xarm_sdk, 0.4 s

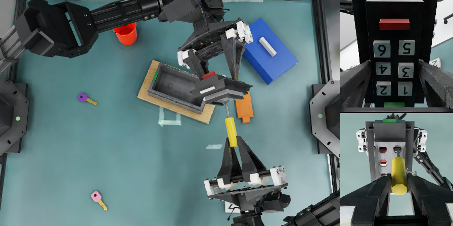R -82 -132 182, 98 17 -3, -15 76 -63, 15. L 36 -105 206, -98 -18 3, -16 78 -60, 48. Camera -149 -7 769, 21 1 -98, 0 -100 -1
right.set_servo_cartesian([-82.0, -131.8, 181.7, -92.8, 51.1, -82.3])
right.set_gripper_position(194)
left.set_servo_cartesian([35.9, -105.4, 206.5, -87.4, -53.1, 98.2])
left.set_gripper_position(616)

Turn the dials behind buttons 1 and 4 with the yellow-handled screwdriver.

right.set_servo_cartesian([-95.4, -142.8, 183.5, -90.6, 51.9, -77.8])
right.set_gripper_position(0)
left.set_servo_cartesian([38.3, -104.5, 205.7, -87.3, -53.5, 98.5])
left.set_gripper_position(46)
